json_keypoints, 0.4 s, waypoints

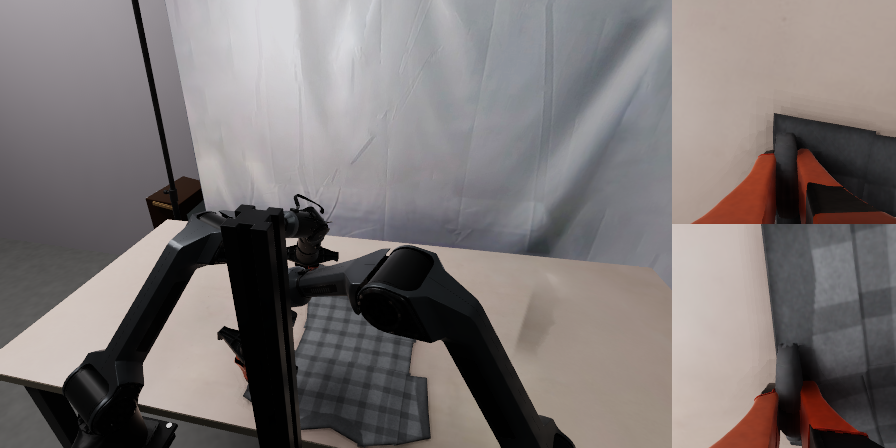R 161 138 25, 2 16 -99, -28 -95 -16, 11. L 530 132 21, 47 20 -86, 22 -97 -10, 12. Camera -272 -95 620, 86 15 -49, 17 -98 0
{"right": {"points": [157.8, 118.6, 143.0, 165.0, 152.8, 27.1, 156.1, 123.1, 22.1]}, "left": {"points": [473.6, 108.0, 124.3, 533.3, 116.8, 19.3, 526.1, 147.5, 22.6]}}

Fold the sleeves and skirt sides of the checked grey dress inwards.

{"right": {"points": [156.1, 51.9, 186.8, 160.3, 122.3, 89.3, 155.8, 105.7, 79.1]}, "left": {"points": [447.8, 49.8, 143.1, 529.9, 95.9, 68.1, 526.9, 113.0, 78.0]}}
